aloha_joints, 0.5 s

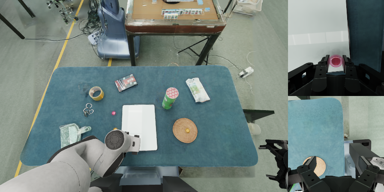R joints -16 -44 -23 -153 -17 110 19, 245 -472 316, 0 -1 -100, -100 1 0, 85. L joints -25 3 -3 -167 2 169 19, 293 94 41, 0 1 -100, -100 7 0, 27. Camera 255 -27 860, 40 4 -91, 4 -100 -2
[-0.431, 0.044, -0.054, -2.919, 0.035, 2.957, 0.333, 0.32, -0.272, -0.777, -0.404, -2.666, -0.300, 1.916, 0.335, 1.00]

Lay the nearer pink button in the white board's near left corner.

[-0.417, 0.087, -0.064, -2.912, 0.021, 2.999, 0.350, 0.52, -0.272, -0.777, -0.404, -2.666, -0.300, 1.916, 0.335, 1.00]
